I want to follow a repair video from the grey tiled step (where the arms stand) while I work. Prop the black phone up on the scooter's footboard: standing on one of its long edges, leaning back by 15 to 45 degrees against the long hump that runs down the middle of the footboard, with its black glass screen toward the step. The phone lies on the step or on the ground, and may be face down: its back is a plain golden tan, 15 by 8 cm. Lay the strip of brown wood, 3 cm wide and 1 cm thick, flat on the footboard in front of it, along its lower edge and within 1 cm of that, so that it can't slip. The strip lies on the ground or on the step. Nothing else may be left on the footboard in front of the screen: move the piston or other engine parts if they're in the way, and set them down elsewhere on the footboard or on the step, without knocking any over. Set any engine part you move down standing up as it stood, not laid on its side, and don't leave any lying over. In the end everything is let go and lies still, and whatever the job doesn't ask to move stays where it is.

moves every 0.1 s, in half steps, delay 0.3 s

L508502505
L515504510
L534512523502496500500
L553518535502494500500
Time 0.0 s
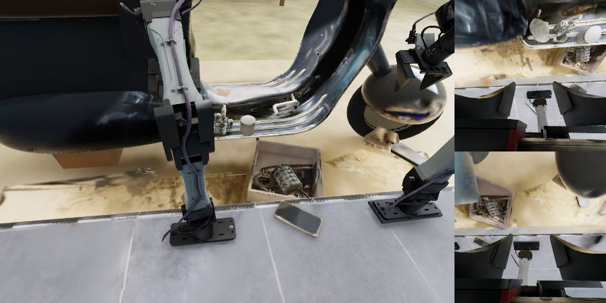C544 R653593419495589545600501509087 L463590398496588548600500509087

L575524554508484503500
L588524567514474505500
L602530584520462506500
L609530597523452506500
L608534607525446507500
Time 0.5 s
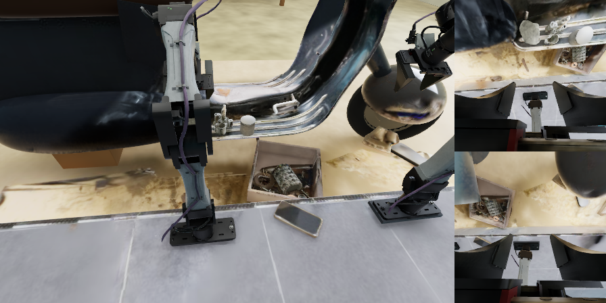C544 R653593419495589545600501509087 L475594402498588547600499506087

L608536609527442507500
L602530604530442505500
L600516602534444505500
L584516591534452503500
L569528577530458503500
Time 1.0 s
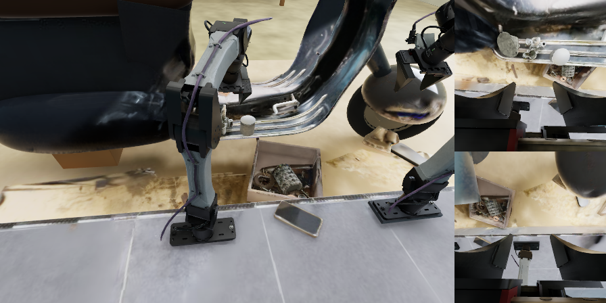C544 R653593419495589545600501509087 L499604416486586550598504520087

L539544552522468502500
L522550542518476502500
L507548529516484502500
L502550520512488503500
L503534514512492503500
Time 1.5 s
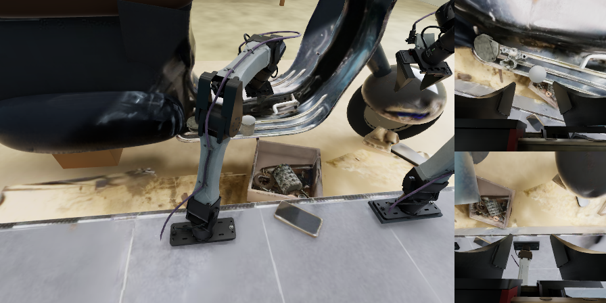C544 R653593419495589545600501509087 L519615430472579554590503542087

L503512514512494501500
L503496512512496501500
L499490510512496501500
L497490506510496503500
L496490504508496505500
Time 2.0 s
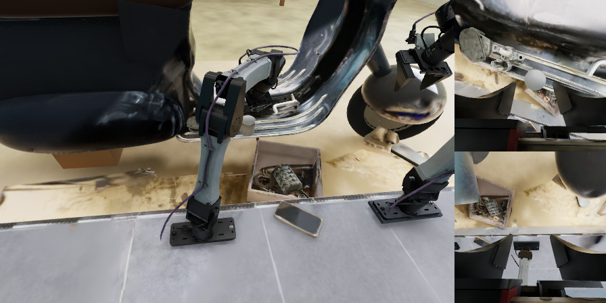C544 R653593419495589545600501509087 L519625432469578554588503546087

L496486502508496505500
L496486502508496505500
L496486502508496503500
L496486502508498503500
L496486502508498503500
L496486502508498505500
L494484499508498505500
L494484499506498505500
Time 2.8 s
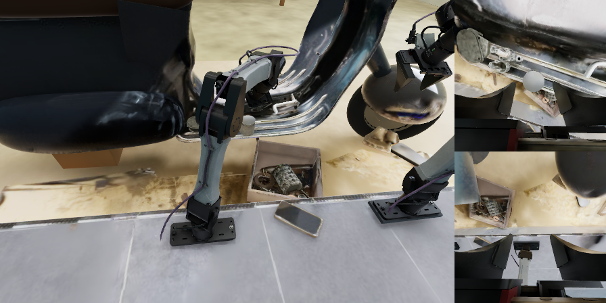C544 R653593419495589545600501509087 L520625433470578555588501547087

L494484499506498505500
L494484499506498505500
L494484499506498505500
L494484499506498505500
L494486499506498503500
L496486500506498503500
L496488500
L498488498
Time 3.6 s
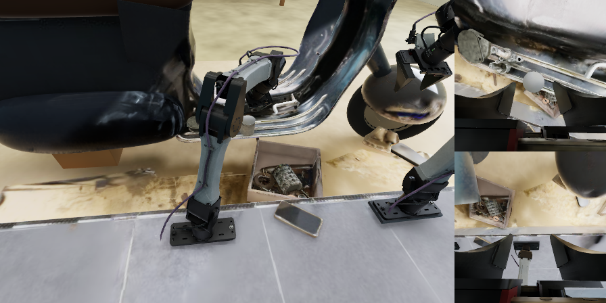C544 R653593419495589545600501509087 L519625433469577556588502547087

L498488498
L500490498
L498490498
L498490498
L498490498
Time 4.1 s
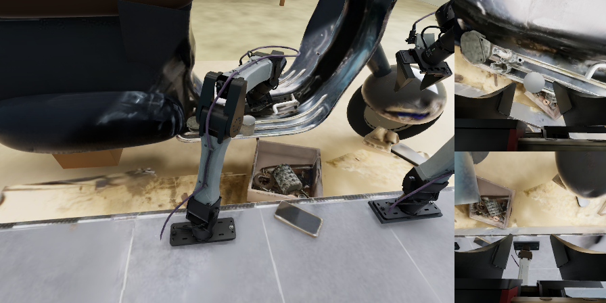C544 R653593419495589545600501509087 L519625434467576556588503547087

L498498498
L500504498
L500516498
L502522498
L502524500504498496500
L504520502506498497500
L504518504509498495500
L504518504509498495500
L504518504509498495500
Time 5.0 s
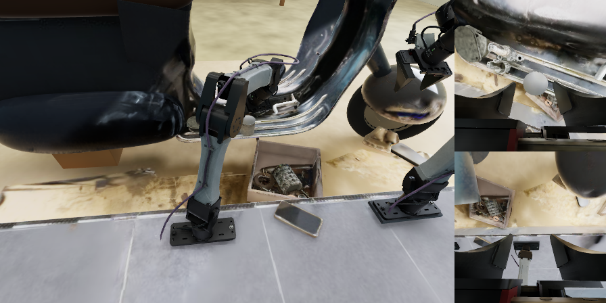C544 R653593419495589545600501509087 L519631432466577554588505547087

L503516506509498495500
L503510506509500495500
L503502506509500495500
L503494506509500495500
L503488506506500497500
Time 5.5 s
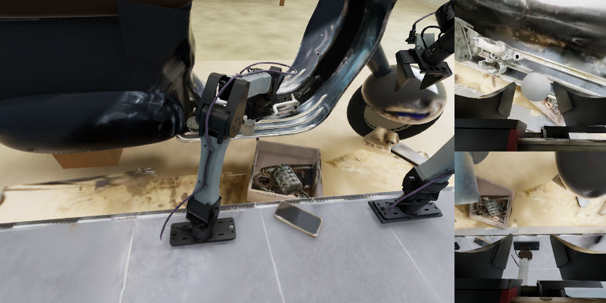C544 R653593419495589545600501509087 L519638432466577555588505547087

L502486504506500497500
L500488502
L500488502
L500488500
L500488500
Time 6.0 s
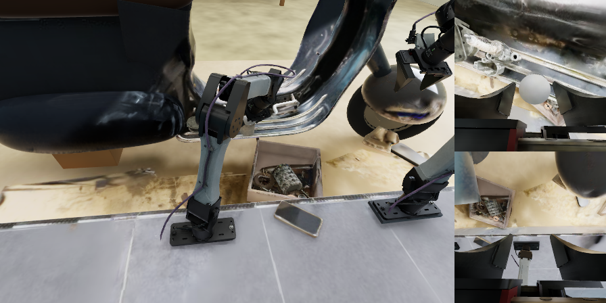C544 R653593419495589545600501509087 L519639433467576556588503548087

L500488500
L498488500
L498488500
L498488500
L498488500
L498488500
L500490500
L500496500
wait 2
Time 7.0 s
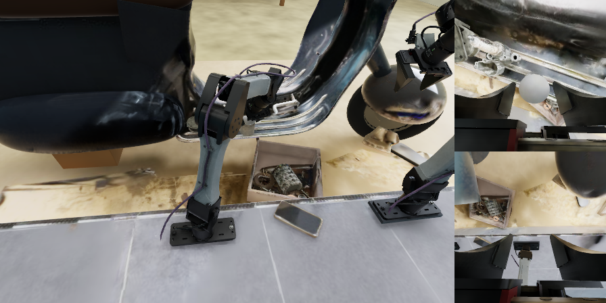C544 R653593419495589545600501509087 L519638433468576557588502548087

hold
hold
L500502500498500500460
L500502500498500500460
L500502500500500500460
L498502500498500502460
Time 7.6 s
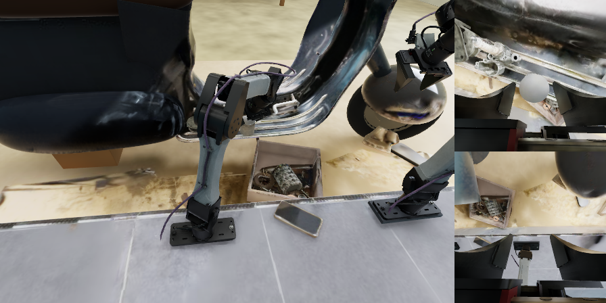C544 R653593419495589545600501509087 L519637433468575557588501548079

L500502500498500502460
L500502500498500502460
L500500500
hold
L500492500
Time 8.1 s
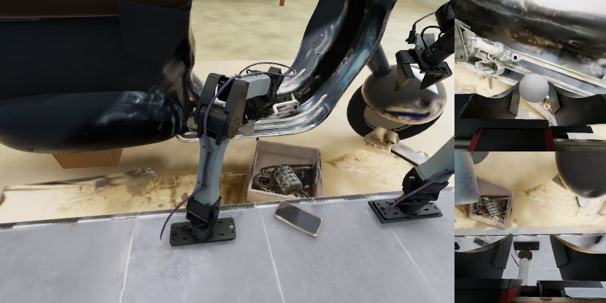C544 R653593419495589545600501509087 L519637433468575558588501548059

L500484500498504500490
L500462500500508500490
L502442500500512500490
L512432501500516500490
L522424504500518496490
L544436506500526496490
L562450504498534496490
L596466505498544496490
L619478512498550496490
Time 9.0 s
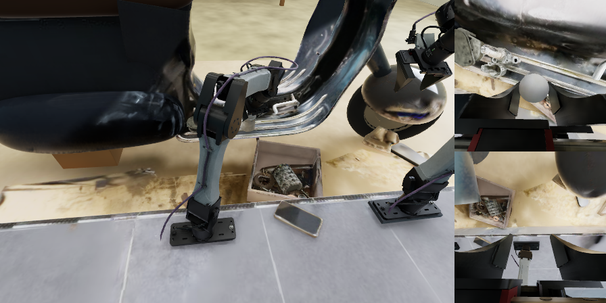C544 R653593419495589545600501509087 L520631434470575560590501543059

L639490520496556496490
L648506525494558497490
L640512526494556497490
L630510525496552498490
L614504521498548496490
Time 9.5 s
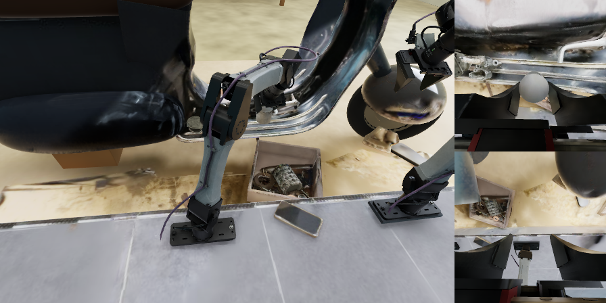C544 R653593419495589545600501509087 L539624436488574567598498519059

L603502520498544496490
L585510516498538498490
L571518515498532498490
L551538511496524500490
L543550512496518498490
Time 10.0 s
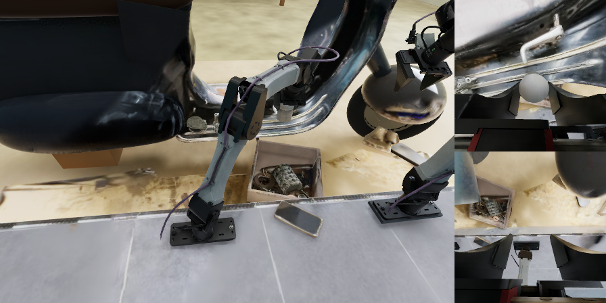C544 R653593419495589545600501509087 L559624439507574567600497492059

L537548516498512496490
L533552515499510494490
L529552513498510496490
L529548513498510496490
L529538515501508494490
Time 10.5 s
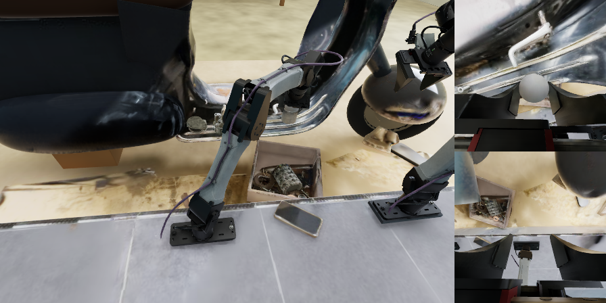C544 R653593419495589545600501509087 L564628440512575565599498484059

L529536515503508492490
L527536513501508494490
L525532511501508494490
L527516513503508492490
L527514513503508492490
